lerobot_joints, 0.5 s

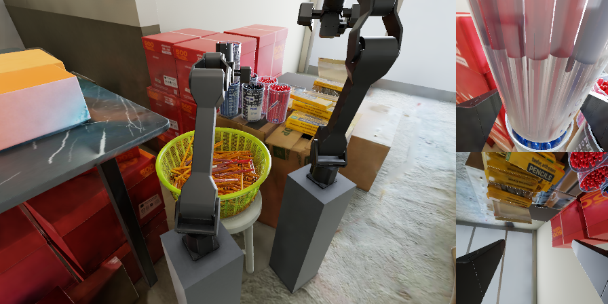R joints -33 77 98 -63 13 -170, 270 -423 366, 48 -58 -66, 76 65 -1, 86. L joints -37 135 105 15 1 0, 539 -214 180, 76 -60 -26, -62 -79 0, 83. Camera -289 312 499, 68 -43 -59, -53 -85 0
{"right_j1.pos": -33.2, "right_j2.pos": 77.5, "right_j3.pos": 97.8, "right_j4.pos": -62.5, "right_j5.pos": 12.6, "right_j6.pos": -169.6, "right_grip.pos": 100, "left_j1.pos": -37.3, "left_j2.pos": 134.5, "left_j3.pos": 104.7, "left_j4.pos": 14.5, "left_j5.pos": 1.1, "left_j6.pos": 0.0, "left_grip.pos": 96}

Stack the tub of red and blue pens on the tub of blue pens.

{"right_j1.pos": -33.2, "right_j2.pos": 77.5, "right_j3.pos": 97.8, "right_j4.pos": -62.5, "right_j5.pos": 12.6, "right_j6.pos": -169.6, "right_grip.pos": 100, "left_j1.pos": -37.3, "left_j2.pos": 135.2, "left_j3.pos": 103.5, "left_j4.pos": 16.7, "left_j5.pos": 1.3, "left_j6.pos": 0.1, "left_grip.pos": 90}
